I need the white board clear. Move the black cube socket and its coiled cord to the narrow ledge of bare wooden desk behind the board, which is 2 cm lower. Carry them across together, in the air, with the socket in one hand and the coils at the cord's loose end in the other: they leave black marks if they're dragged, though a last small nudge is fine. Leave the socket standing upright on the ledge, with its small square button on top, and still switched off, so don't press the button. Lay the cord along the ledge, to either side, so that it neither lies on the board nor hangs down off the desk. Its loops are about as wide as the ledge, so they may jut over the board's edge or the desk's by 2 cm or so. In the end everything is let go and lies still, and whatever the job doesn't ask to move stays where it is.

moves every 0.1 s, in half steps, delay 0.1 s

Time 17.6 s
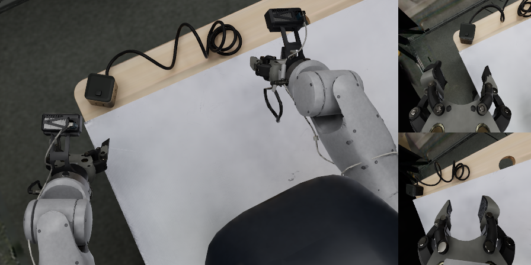C579 R531804346467581549594528518062e593762249 L440804303499575567600501500085e459756184

R506498491 L499498489
R504500495 L498502493
L499502498
hold
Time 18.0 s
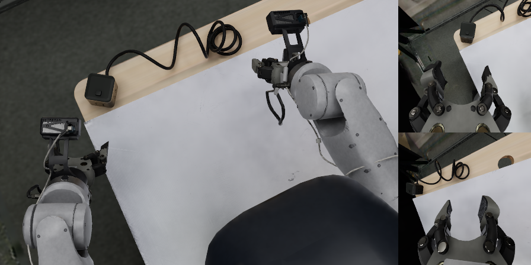C579 R531803345467581549594528518062e594762248 L440803302499575567600501500085e459756182

hold
hold
hold
hold
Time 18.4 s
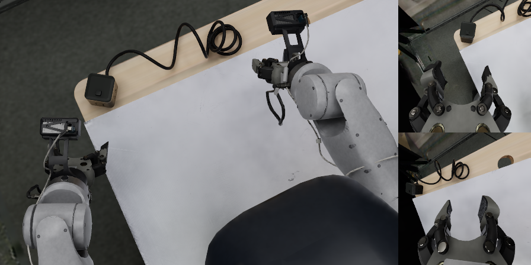C579 R531803345467581549594528518062e594762248 L440803301499575567600501500085e459756182

hold
hold
hold
hold
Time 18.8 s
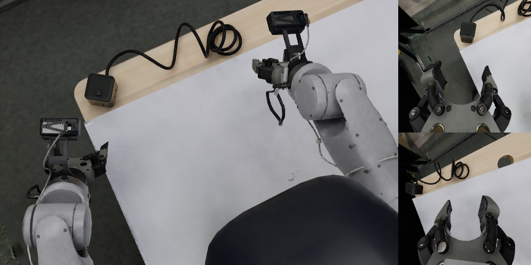C579 R532803345467581549594528518062e594762248 L440803301499575567600501500085e459756182

hold
hold
hold
hold
